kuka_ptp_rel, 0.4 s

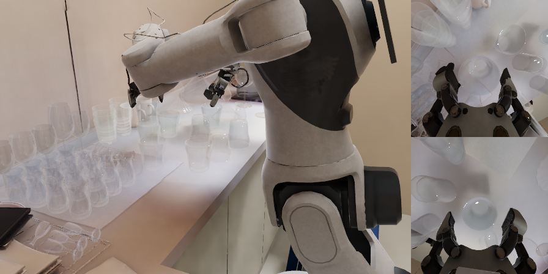R joints -126 1 114 -105 -11 -13 39, 410 -397 103, 43 27 -86, 52 -86 -1, 110. L joints 12 -90 -18 -66 28 16 -65, 525 -120 165, 37 -34 -87, -69 -72 -1, 94. Camera -185 946 509, 39 -85 -35, -91 -41 -1

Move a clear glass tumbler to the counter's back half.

R: PTP_REL {A1 -2.36, A2 2.64, A3 -1.54, A4 1.15, A5 0.41, A6 0.81, A7 -4.38}
R: GRIP(111.2)
L: PTP_REL {A1 2.21, A2 -0.53, A3 1.13, A4 1.96, A5 0.83, A6 -0.89, A7 2.86}
L: GRIP(63.2)
